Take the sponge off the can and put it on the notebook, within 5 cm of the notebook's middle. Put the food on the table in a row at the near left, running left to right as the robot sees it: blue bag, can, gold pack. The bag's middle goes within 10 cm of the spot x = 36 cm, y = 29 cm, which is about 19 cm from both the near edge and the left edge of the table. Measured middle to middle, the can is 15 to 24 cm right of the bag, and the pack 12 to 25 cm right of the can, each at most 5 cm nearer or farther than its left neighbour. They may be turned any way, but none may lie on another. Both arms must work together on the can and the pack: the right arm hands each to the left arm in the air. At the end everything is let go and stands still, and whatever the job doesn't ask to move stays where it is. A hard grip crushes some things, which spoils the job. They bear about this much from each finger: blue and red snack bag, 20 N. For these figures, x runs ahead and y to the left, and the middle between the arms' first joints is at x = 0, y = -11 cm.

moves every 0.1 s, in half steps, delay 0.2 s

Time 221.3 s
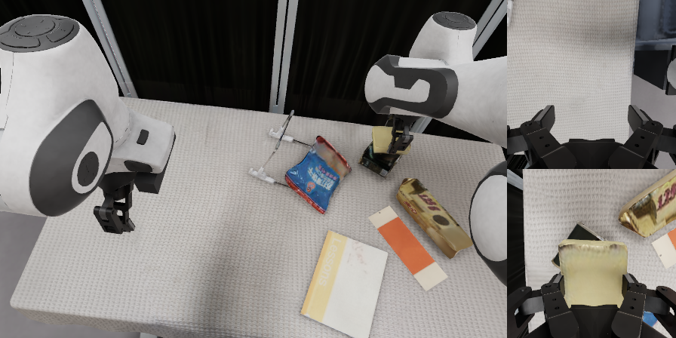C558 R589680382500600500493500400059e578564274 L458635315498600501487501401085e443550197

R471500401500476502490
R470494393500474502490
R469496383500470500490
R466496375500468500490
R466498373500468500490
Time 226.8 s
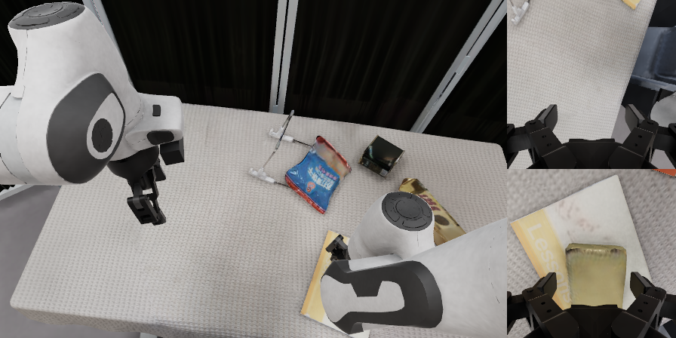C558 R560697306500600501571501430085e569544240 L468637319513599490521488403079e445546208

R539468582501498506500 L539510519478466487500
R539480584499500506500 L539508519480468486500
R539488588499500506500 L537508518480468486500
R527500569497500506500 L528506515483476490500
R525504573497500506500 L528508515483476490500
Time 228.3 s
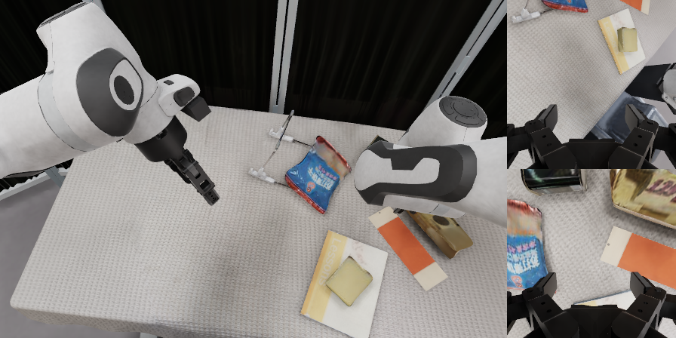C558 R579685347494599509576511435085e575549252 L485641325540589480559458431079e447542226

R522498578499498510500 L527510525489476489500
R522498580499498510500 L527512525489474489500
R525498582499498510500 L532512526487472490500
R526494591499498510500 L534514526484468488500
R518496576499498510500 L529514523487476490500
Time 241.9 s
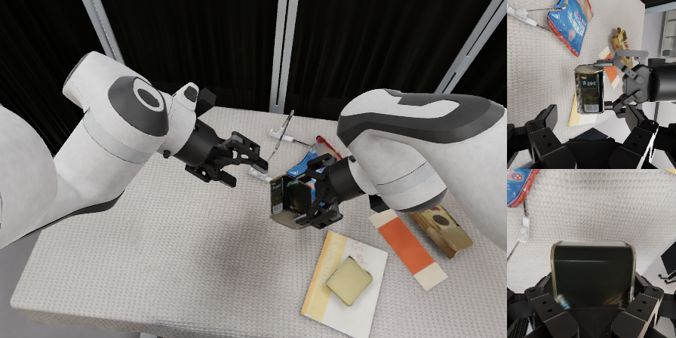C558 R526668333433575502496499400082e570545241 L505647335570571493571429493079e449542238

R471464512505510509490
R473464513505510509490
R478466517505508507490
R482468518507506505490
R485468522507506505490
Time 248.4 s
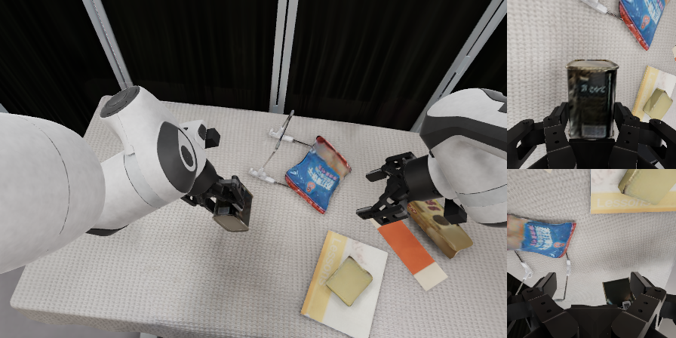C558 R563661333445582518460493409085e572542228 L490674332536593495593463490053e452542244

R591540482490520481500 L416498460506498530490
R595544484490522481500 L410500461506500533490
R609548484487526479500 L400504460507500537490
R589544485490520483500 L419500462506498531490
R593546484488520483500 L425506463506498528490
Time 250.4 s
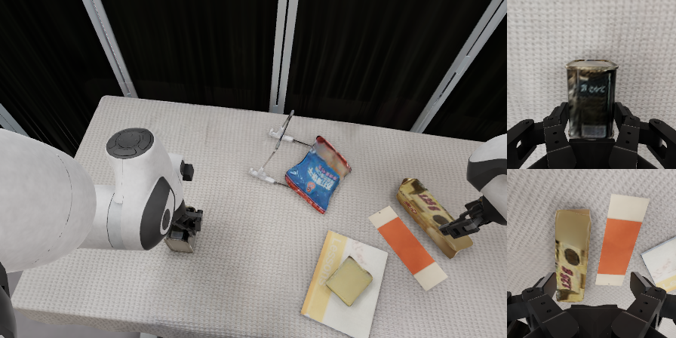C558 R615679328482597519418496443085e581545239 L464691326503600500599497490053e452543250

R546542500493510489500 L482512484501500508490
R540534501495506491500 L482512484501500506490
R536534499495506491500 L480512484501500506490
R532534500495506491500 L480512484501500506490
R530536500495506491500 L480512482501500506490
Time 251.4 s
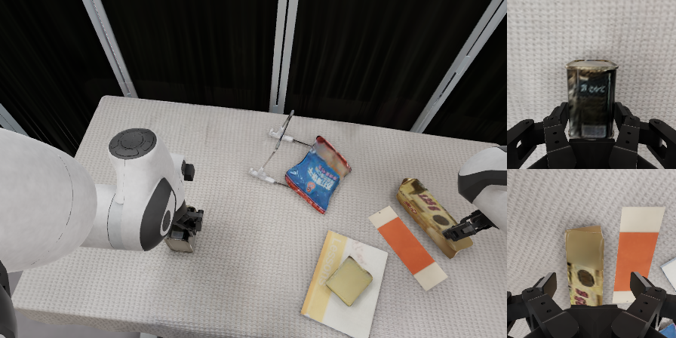C558 R620687328488598516413498451085e584547245 L464691326502600500599498490053e452543250

R521518503497500492500 L482512482
R521518503497500492500 L482512482
R516516502 L482512482
R510514503 L482512482
R504508503 L482512482
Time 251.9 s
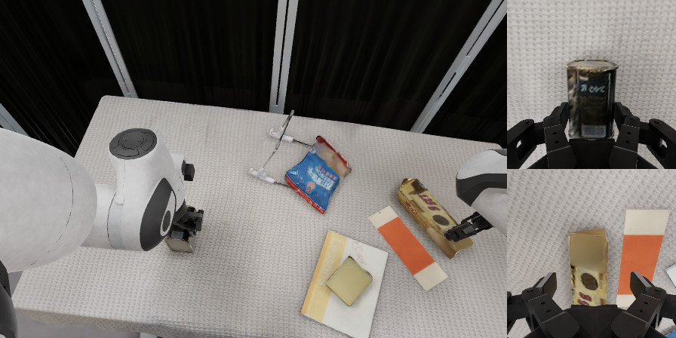C558 R622688328491598515413500451085e585548247 L464691326502600500599498490053e452543250

L482512482
L482512482
R500494498 L482512482
R499494496 L482512482
R499496496 L482512482
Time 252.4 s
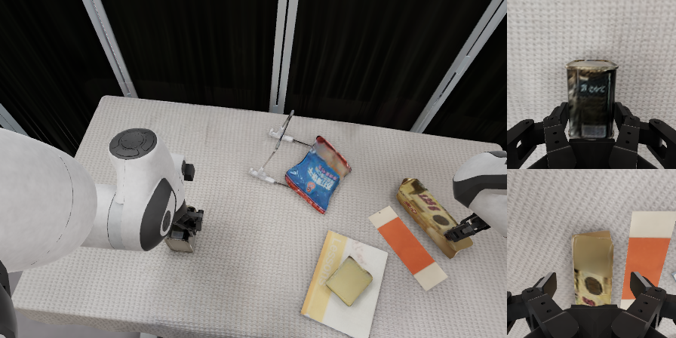C558 R623690329492599514413500451085e586548248 L464691326502600500599498490053e452543250

R498496496 L482512482
R498496496 L482512482
R498496496 L482512482
R498496496 L482512482
R498496496 L482512482
R498496496 L482512482
R498496496 L482512482
R498496496 L482512482
R498496496 L482512482
R497498494 L482512482
R497500494 L482512482
R497502494 L482512482
R498500496 L482512482
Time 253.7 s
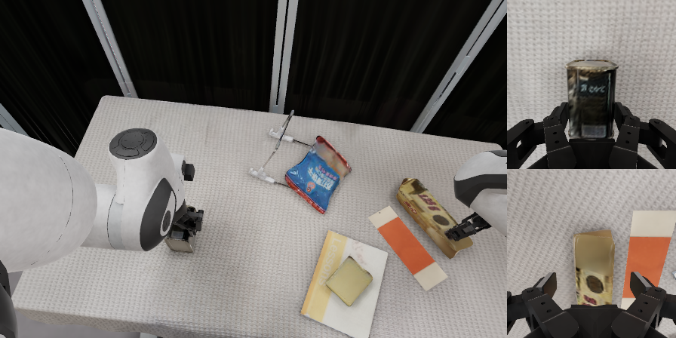C558 R623689329492599515413500451085e586548248 L464691326502600500599498490053e452543250

L482512482
L482512482
L482512482
L482512482
L482512482
R500510500500498502500 L482512482499500504532
R500520500 L482512482499500504532
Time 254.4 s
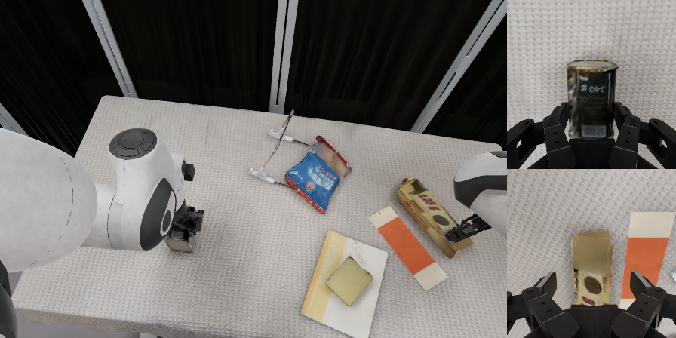C558 R623689328492599515413500451085e585548248 L464691326502600500599498490053e452543250

R498540502500494502500 L482512482499500504532
R499560504502492502500 L484510482499502504523
R499576510502492502500 L490492487499502504510
R502586516502494500500 L501472494
R504582518 L510440503500500502500
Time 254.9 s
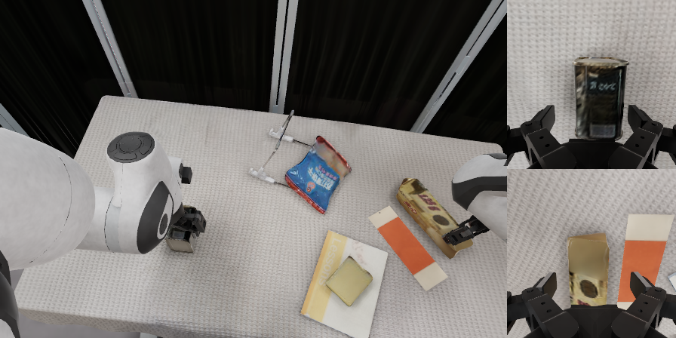C558 R621692327491599514414499449085e586549250 L462693325501600500599499490085e452543250

R507572521 L517412508500498502500
R509554525 L517404508
R513540527 L527402507500492502500
R513532527 L536410501500486500500
R513524525 L548422498498482498500
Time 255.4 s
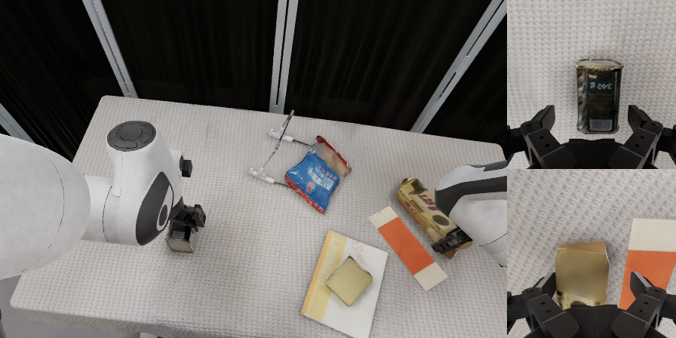C558 R620702327491599512415499448085e589553257 L462685327500600499600500491085e452543245

R513522523 L556430497496478497500
R513520523504500501460 L564442498495474495500
R511520521504500501460 L569450501493470493500
R511520521504498501460 L573458501493468493500
R510522519504498501474 L577462500493468491500
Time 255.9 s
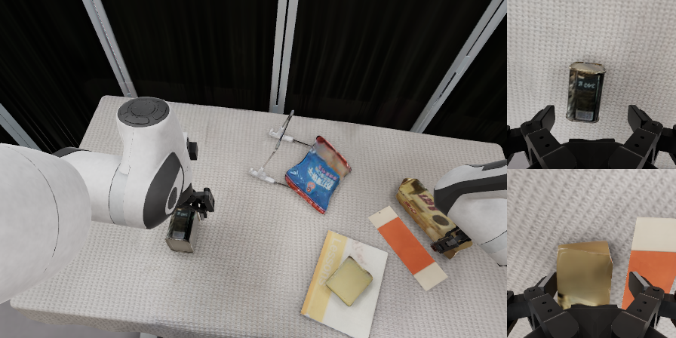C558 R620703327491599513415499448067e589554258 L469677329499600498600501505085e454542239

R510522517504498499486 L579466502491466491500
R508522515502500500486 L581470502491466491500
R508522513502500500486 L583474504489466491500
R508522513 L585478505489466491500
R507508511 L586480507487466490500
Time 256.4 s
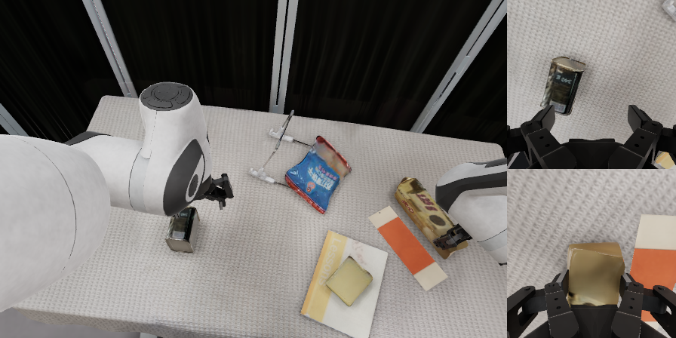C558 R621703328490599514415499447054e590554258 L479672331501600497597500526085e455542239

R507494511 L586480507487466490500
R501466508 L586480507487466490500
R493438507 L586480507487466490500
R470420500500496500490 L585480505487466490500
R445410495500494500490 L583478504487468490500
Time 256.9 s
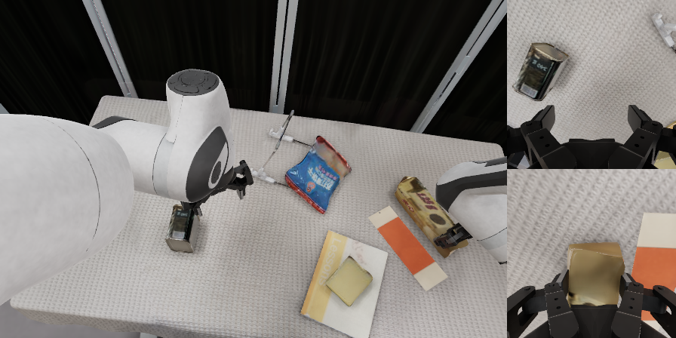C558 R621702329490598514415499447054e589553257 L491671333504600495589499547085e456543243

R442420489 L571480501489476491500
R424440475500494498490 L564480498489480491500
R413460467498494498490 L562480498489480491500
R404472462498492498490 L562480496489478491500
R399476465498492498490 L562480496489480491500
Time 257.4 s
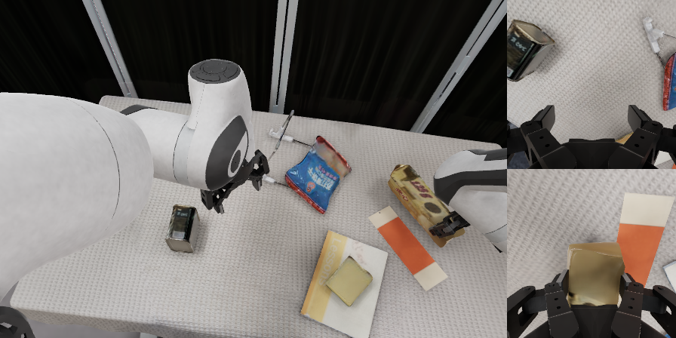C558 R612691331489598515417499444054e584549250 L499669335507600493580499561085e457543247

R397474467499492496490 L562480496489482491500
R399472468501492496490 L560480496489482491500
R430474475501494496490 L550482494491486493500
R432474474501494496490 L545482492491490493500
R430474475501494496490 L543482490491490493500
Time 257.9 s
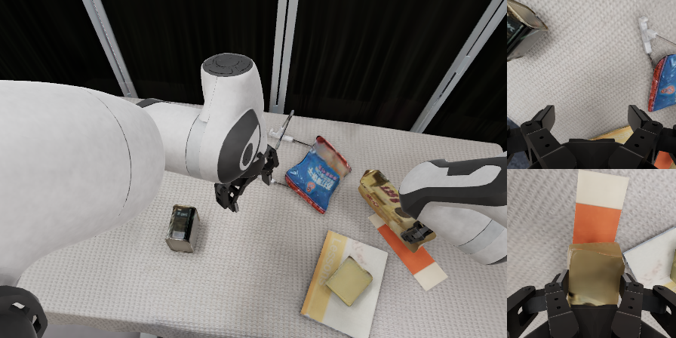C558 R593690327487598512421497438054e578546244 L506668337509599492572499570085e457544250

R416476474501494496490 L545480490491490493500
R434478476501496496490 L541482491491492493500
R428478475503496496490 L539482489491494493500
R426476475503494496490 L537482489491494493500
R416476472503494496490 L539482489491494493500
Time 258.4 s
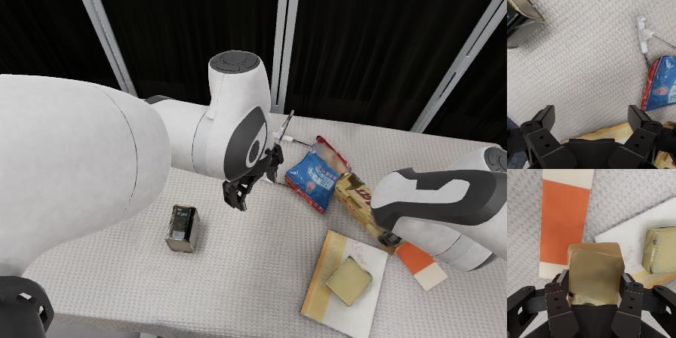C558 R580688325486598511424497435054e574545240 L508668337510599492568499574085e457544251

R436478476503496496490 L537482489491494493500
R432478476503496496490 L533484488491496493500
R430478475503494496490 L530484486491498495500
R418476474503494496490 L528484486491500495500
R437478478503496496490 L528484486493500495500
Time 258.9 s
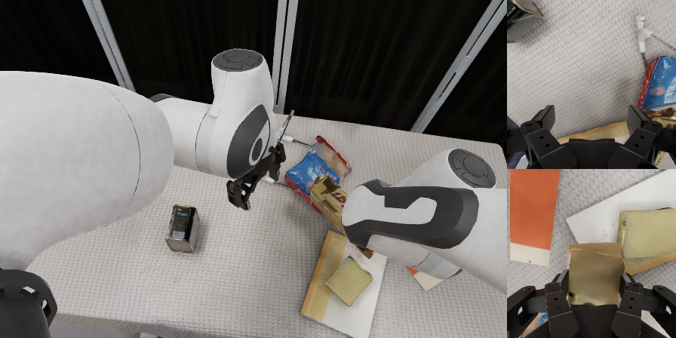C558 R566687323486598511428497431053e570544237 L510668338511599492565499576085e458544252

R434478476503496496490 L527484487493500495500
R432478476503494496490 L523486489495500495500
R426478475503494496490 L513490494
R441480477503496496490 L504494498
R447482479503496496490 L498496500
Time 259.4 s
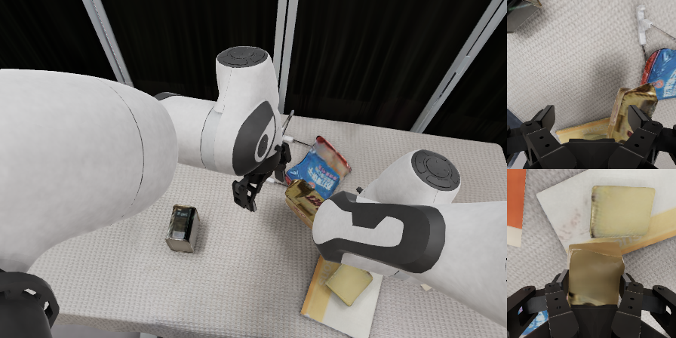C558 R551685321485598510431497428053e567543234 L514666336513599489565500576085e458544252

R459482481503496496490 L494498501
R463484482503498496490 L494500501
R468484484503498496490 L496500499
R472484485503498496490
R478484487503498496490
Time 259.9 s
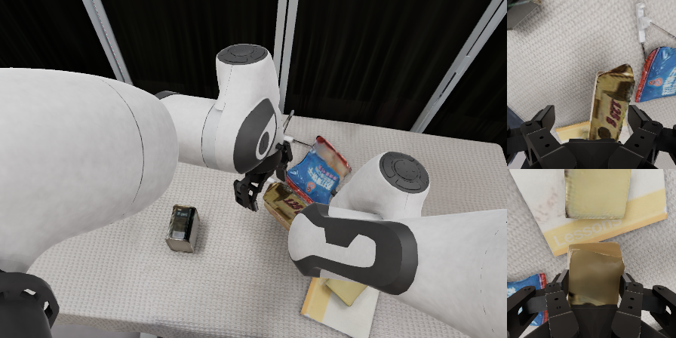C558 R542684319485598509433497425053e566543233 L513666336513598489565500576085e458544252

R483484490
R485484490
R485482492
R483482492
R485482492504500498490
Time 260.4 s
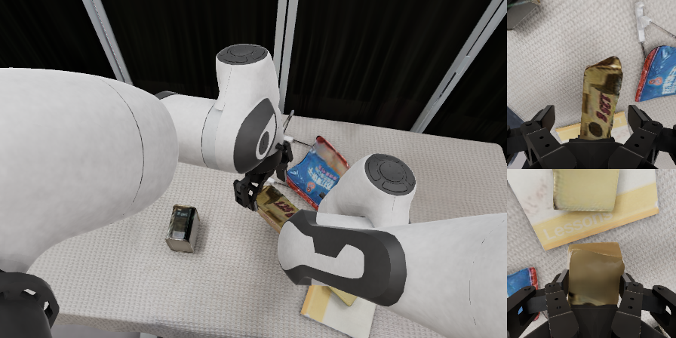C558 R537684318485598509435497424053e565543232 L514666336513598489565500576085e458544252

R489484493
R495484495
R498486496
R499486496
R499486496
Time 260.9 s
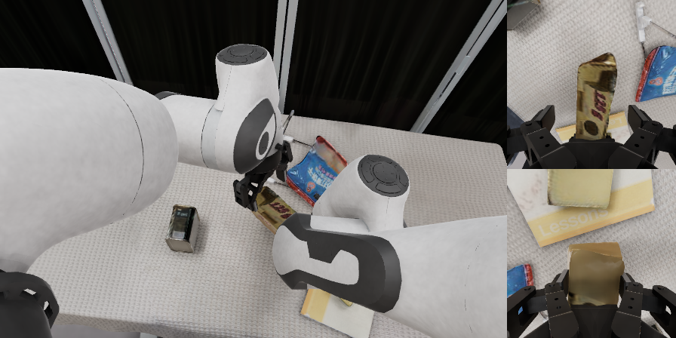C558 R536684317485598509435498424053e564543231 L513666336513598488565500576085e458544252

R499486496
R503490496
R505496493
R507500493
R507502495
R504502498
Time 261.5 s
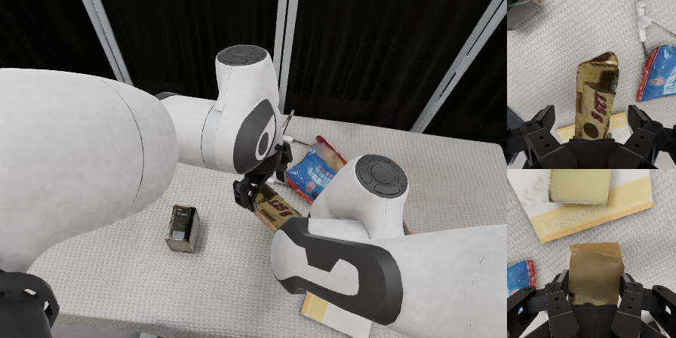C558 R535682317486598511435500424053e564543229 L513666336513598488565500576085e458544252

hold
hold
hold
hold
hold
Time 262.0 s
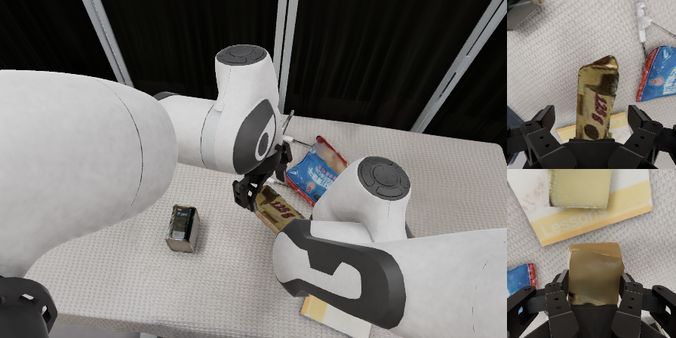C558 R536682316487598511435500424053e564543229 L513666336513598489565500576085e458544251

hold
L502512502
L504522501
L508546499
L514568498
L518584498
L520594499
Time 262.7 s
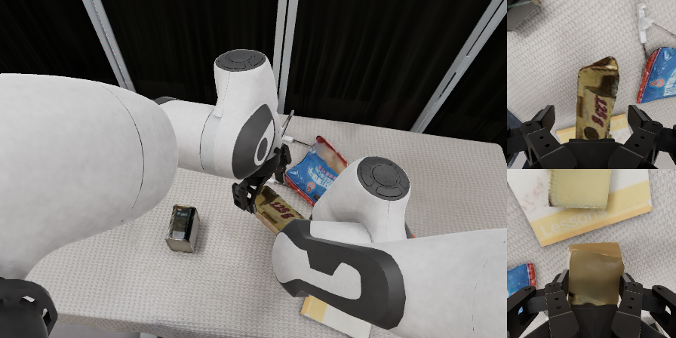C558 R536682316487599511435499424053e564543229 L513669335513599490565499576085e458545253

L520592501
L519584506
L513566508
L511550511
L507534511
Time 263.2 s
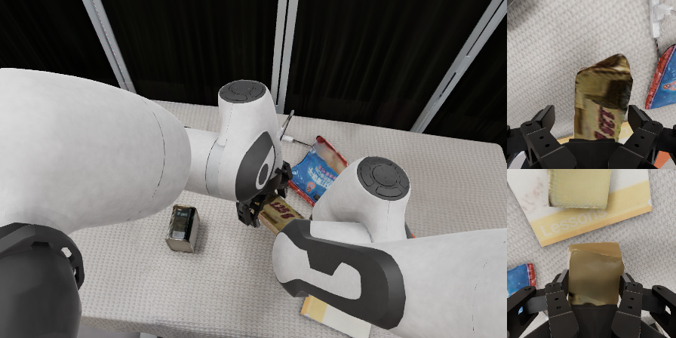C558 R536682316487599511435499424053e564543229 L515681333515598489565498576085e459546259

L507524511
L507518511499500506460
L507518511499500506460
L507518511499500504460
R503500506 L505518507497500504471
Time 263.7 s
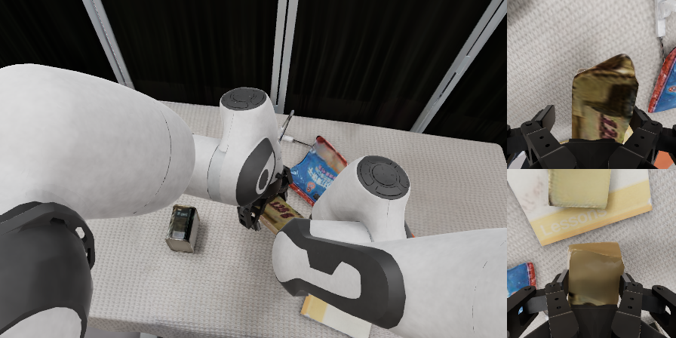C558 R535682316486599510435499424053e564543229 L515683333515598490565498576069e459548262

R503500510 L502518504494500503485
R501498510 L501516504496500502486
R501496510 L499514504496500501486
R499496508 L498512502496500501486
R499496506 L498512502
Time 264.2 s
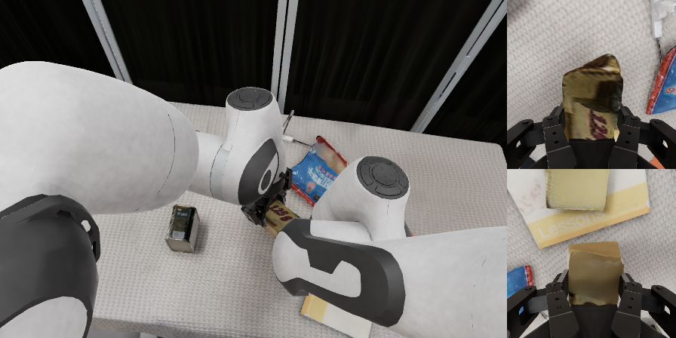C558 R536682316486599510434498425052e564543229 L516684334514599490565499576054e459548263

R499496506 L498512500
R501498504 L500514500
L500514498
L500514498
L500514498
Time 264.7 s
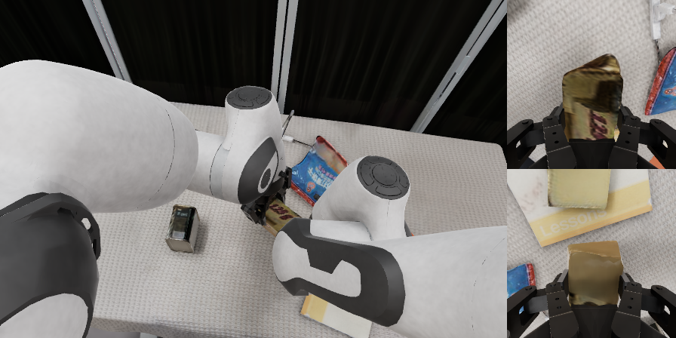C558 R536682317486598511434499425052e564543229 L516684335514599490565498576054e459548264

L500514498
L499514496
R500500500502498500534 L499514496
R500500500502498500534 L499514496
R500500500500498500534 L499514496
R503504494498500498521 L500508498
R508496483496500499509 L502498504
R509486477494500499500 L504486512
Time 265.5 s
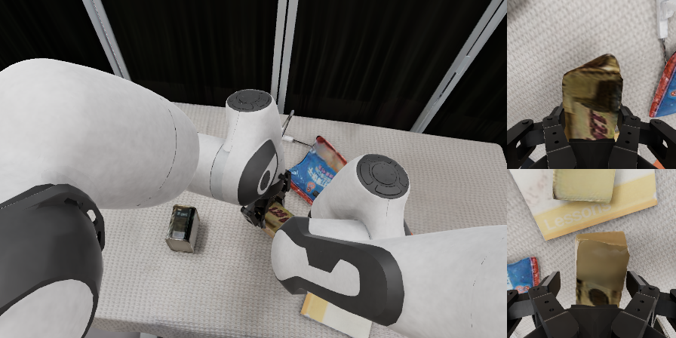C558 R535680319486598513435501424085e564542228 L516687333513598487565501576054e459549266

R519460473494498499500 L500484512504504499490
R527434472 L495488509502510500490
R541430489498488498500 L486496502500522500490
R549434506498480498500 L478504499498532500490
R551464534498472498460 L474508499498538500490
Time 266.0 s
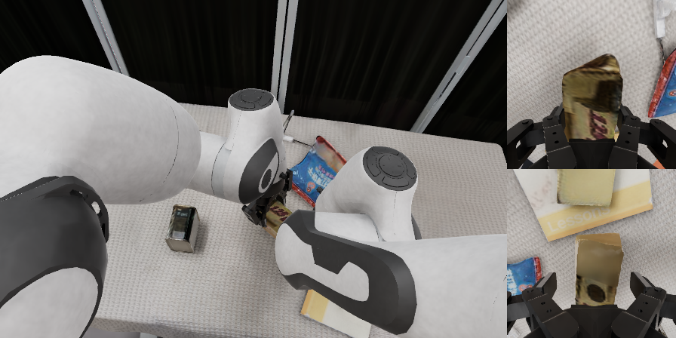C558 R538674318486598512437500423085e565542224 L516686335513598488568500573053e459550267

R548494556496466499460 L472512502496542501490
R536516558494470499463 L476512501496538499490
R529534567490468499479 L480512503496538499490
R524546576490466499494 L480512503496538499490
R520546574490466501500 L482512500496536499490
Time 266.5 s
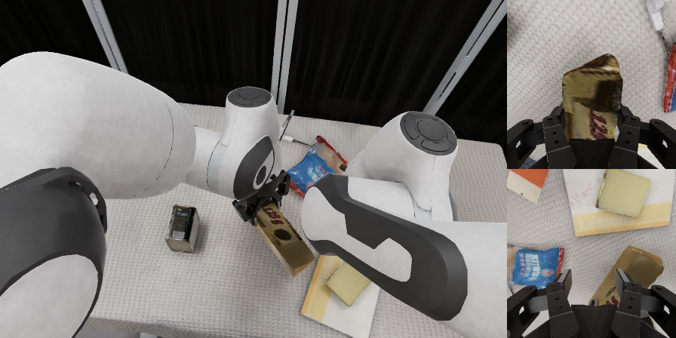C558 R547667327487598512453504412045e567542223 L512688335509598485583501556053e458550268

R522546580490464501500 L480512501496538499490
R525546584490464501500 L480512501496540499490
R524542578490466499500 L480512501496538499490
R525542582490464499500 L480512501496538497490
R525542584490462499500 L480512501496540497490
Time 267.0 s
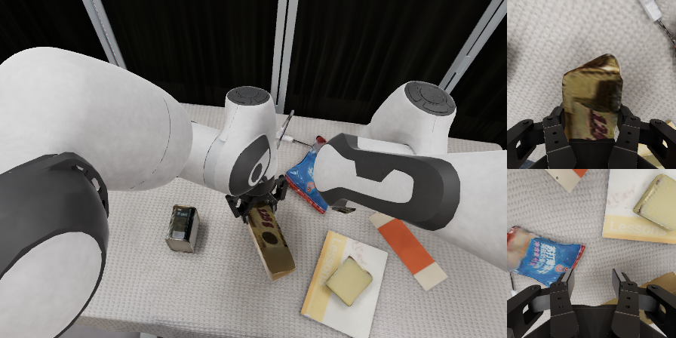C558 R552672342485599508474504404045e570545240 L509690336505598483593501535053e458551271

R522540578492466499500 L480510501496538499490
R522542580492464499500 L480512501496538499490
R525544582492464499500 L480512499494540499490
R522542576492466499500 L482512498494536499490
R523542582492464499500 L482520500496534499490
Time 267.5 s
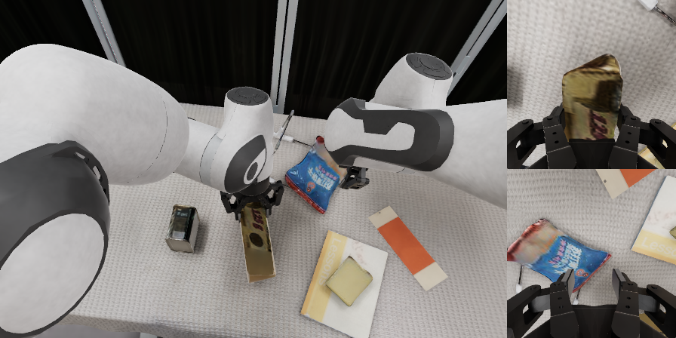C558 R558675357485599503497503400045e573550255 L505693336501598481599501513053e457552273

R523542584492462499500 L484528500496532499490
R520542580492464499500 L486530500496528497490
R523542584494464499500 L490538499496522497490
R523544586494464499500 L494542501498516496490
R520542580494466499500 L498540502498512496490
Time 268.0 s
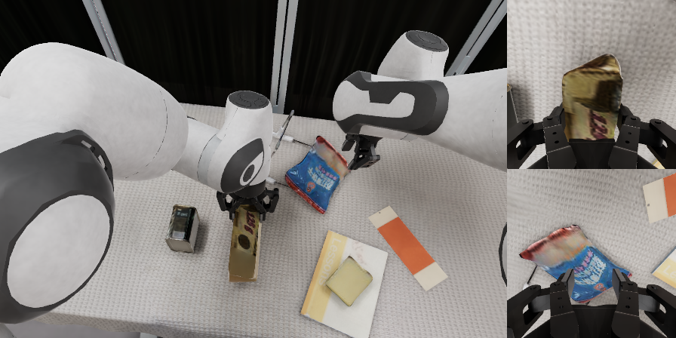C558 R564679371486599499520502402045e576559268 L502697336497598479600502495053e457554277

R520546580492464499500 L500534502499508496490
R518548576492464499500 L504524501499506496490
R513548571494466499500 L504518503502506498490
R505542552494476499500 L504518501
R499546538494478499500 L504516499
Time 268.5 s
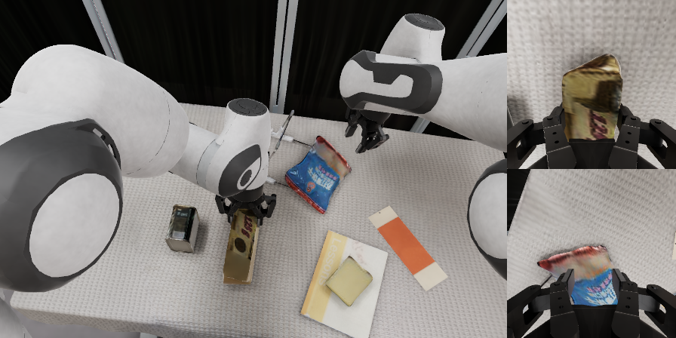C558 R570683385487599495541501409045e579569279 L501701336497598478600501491053e456557280

R496544529494478499500 L504516499
R495542523494480499500 L504516499
R492540519494482499500 L504516499
R490538515496484499500 L504516499
R487532510496488499500 L504516498
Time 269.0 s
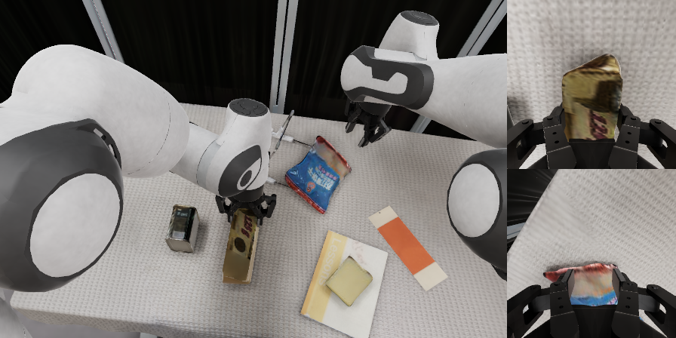C558 R573688392489599494552500414045e581577285 L501701336496598479600502491053e456557280

R485532506496490499500 L504516498
R482532502494490499500 L504516498
R482534500494488499500 L504516498
R482534500494488499500 L504516498
R482530498496492501500 L504516498
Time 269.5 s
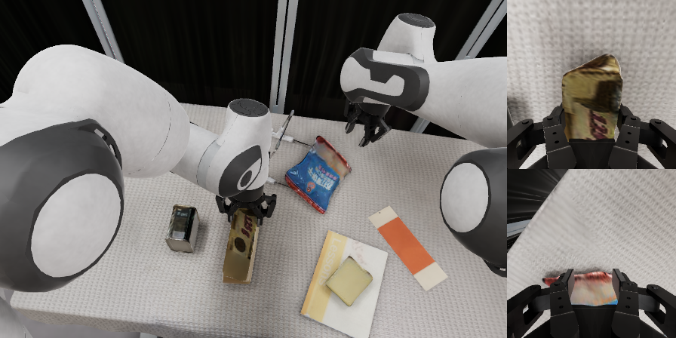C558 R574691393489599493556500417045e581580288 L501701337496598479600502491053e457557280

R482526498496494501500 L504516498
R482520498496496501500 L504516498
R482518498 L504516498
R482518498 L504516498
R482518498 L504516498
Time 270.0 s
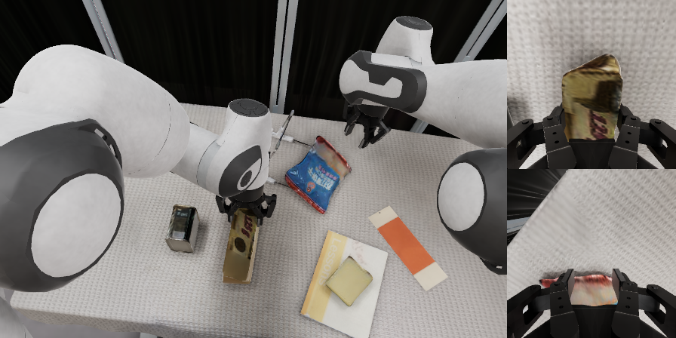C558 R573693393489599492558500419045e581582289 L501701337496598479600502491053e457557280

R484516498 L504516498
R488512500 L504516498
R494506501 L504516498
L504516498
L504516498
R502496500 L504516498
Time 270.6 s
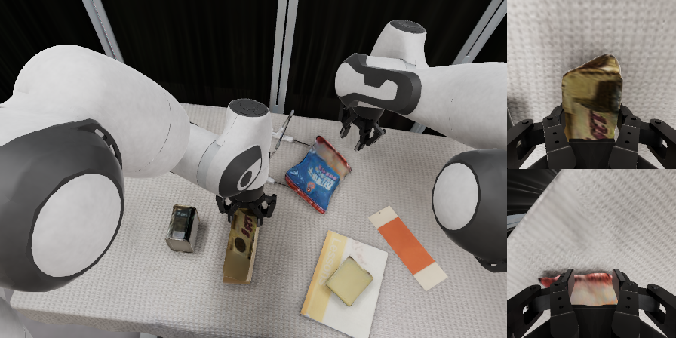C558 R571695393489599491560499420045e581583289 L501701337496598479600502491053e457557280

L504516498
L504516498
L504516498
L504516498
L504516498
L504516498
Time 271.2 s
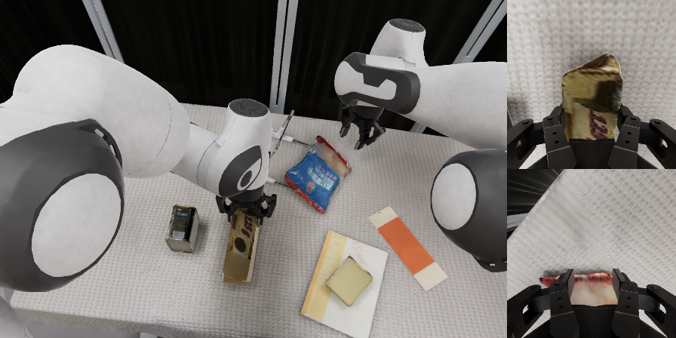C558 R571695393489599491560499420045e581584290 L501701337496598479600502491053e457557280

L504516498
L504516498498502496531
L504516498498502496531
L504516498498502496531
L504514498499502496522
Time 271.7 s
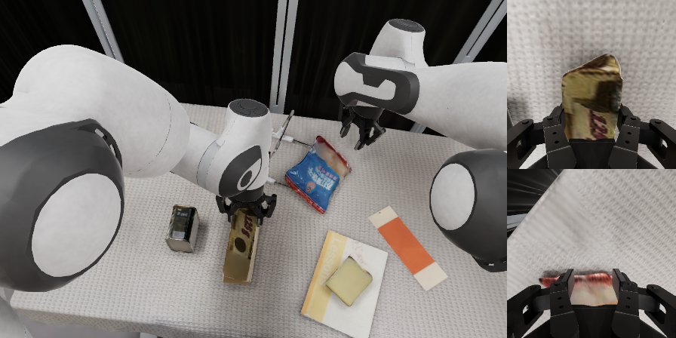C558 R571695393489599491560499420045e580584290 L501702336497598479600501491062e457557281

L502494502500502498510
L503472506
L506440513
L508416515502504500500
L520404518504512498500
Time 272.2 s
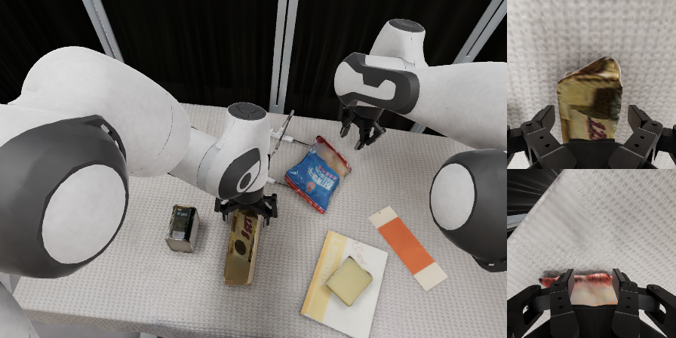C558 R571695393489599491560499420045e580584290 L502704338498598479599500489084e457558282

L534396516507518495500
L554412515511526493460
L570432513515532492460
L580452512517538492461
L585464517519542492476
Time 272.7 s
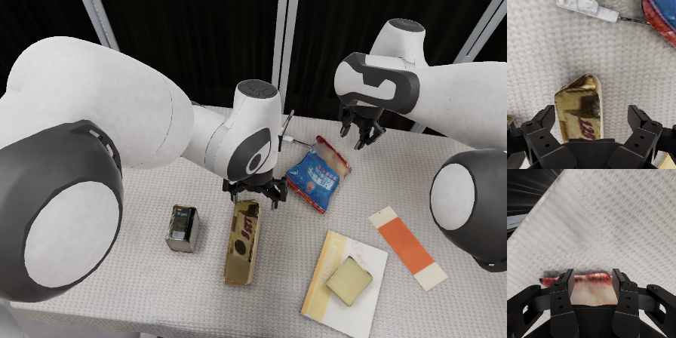C558 R571695393489599491559499420045e580584290 L509692345499599486597498476069e458556279

L586472523521544491491
L580478526521542491500
L559486521515532494500
L551496520513530494500
L545504518513530494500
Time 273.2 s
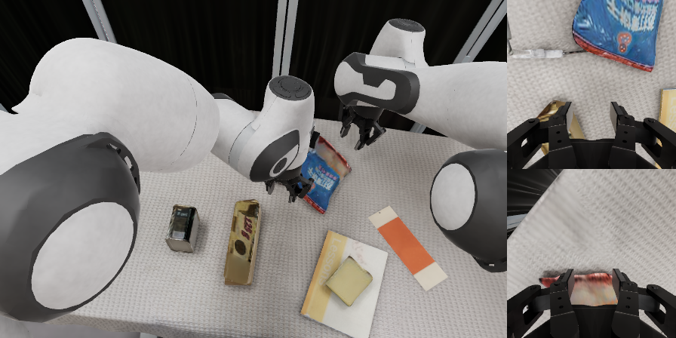C558 R571695393490599491559499420045e580583290 L525688349503600498587497452044e461556278

L543506519513528492500
L536510514511526493500
L525512509509522495500
L519512506508518497500
L515508506508516497500
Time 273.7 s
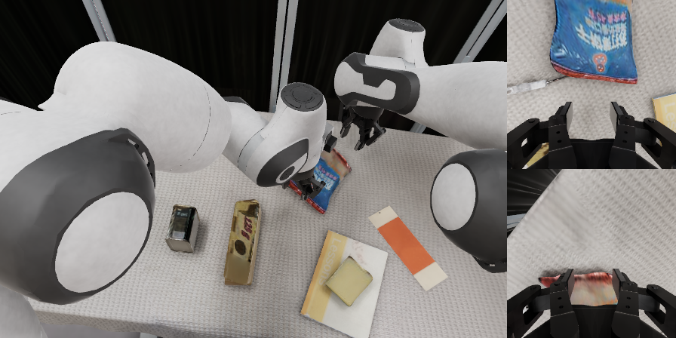C558 R571695393490599491559499420045e580583289 L532691352507600505578497437044e463559282

L511504505508512497500
L507502505506510499500
L502504502506510499500
L500504502506510499500
L500500500506508499500
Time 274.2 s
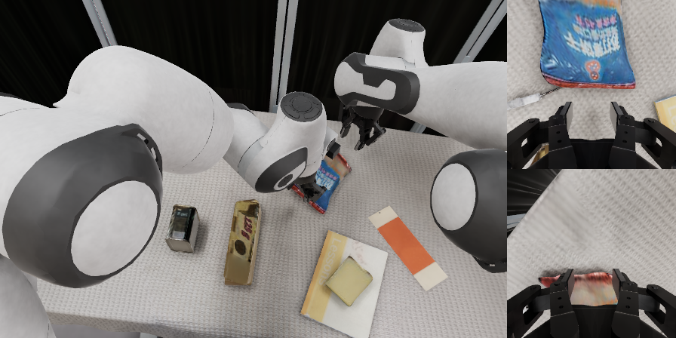C558 R571695393490599491559499420045e580583289 L533694353509599507573498431044e463561284

hold
L499492496
L499490496
L499488496
L498490496
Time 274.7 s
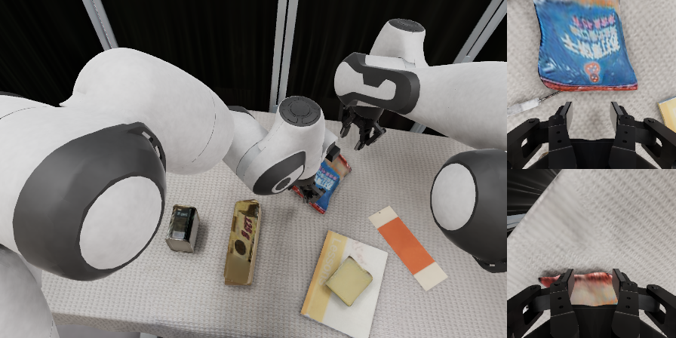C558 R571695393490599491559499420045e580583289 L534696354510599508571499429044e464562285

L496490497
L494490497
L492490497
L492490497
L493492495
L493494495
